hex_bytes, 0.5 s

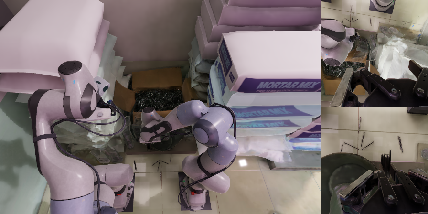R -68 1180 433, -3 96 -29, -99 -5 -9, 21. L -269 700 401, -1 100 8, -98 0 -19, 88. Camera 1379, 1 84 54, 100 -2 0

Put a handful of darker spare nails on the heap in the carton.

54D70B5D37FB75E7FDFF7800800800800800800005
